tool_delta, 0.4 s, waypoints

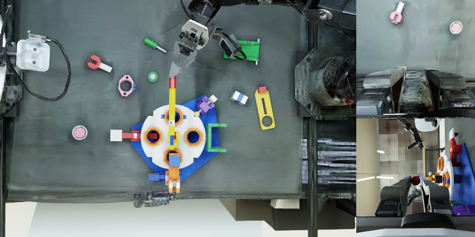R 28 699 123, -41 -3 -91, 2 100 -4, 16. L -287 611 115, 8 100 0, 0 0 -100, 25. Camera 852, 6 100 3, 100 -6 0

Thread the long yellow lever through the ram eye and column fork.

R496499508500500499484 L500500500500500500501
